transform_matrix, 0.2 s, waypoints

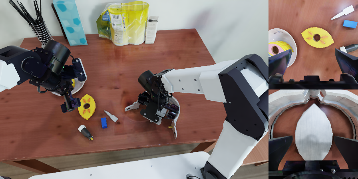R 288 -177 17, 14 -11 -98, -59 -80 1, 86. L 307 147 168, 33 -11 -94, -91 -30 -29, 83. Camera -35 -37 623, 59 -6 -80, -11 -99 0
right matrix: 0.791 -0.595 0.143 0.288 -0.584 -0.804 -0.112 -0.177 0.181 0.005 -0.983 0.017; gripper: 0.086
left matrix: 0.249 -0.909 0.334 0.307 -0.948 -0.299 -0.107 0.147 0.197 -0.290 -0.936 0.168; gripper: 0.083

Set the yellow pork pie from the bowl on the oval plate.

right matrix: 0.793 -0.594 0.134 0.286 -0.585 -0.804 -0.107 -0.176 0.171 0.007 -0.985 0.020; gripper: 0.088
left matrix: 0.425 -0.836 0.346 0.331 -0.874 -0.479 -0.083 0.161 0.235 -0.267 -0.935 0.155
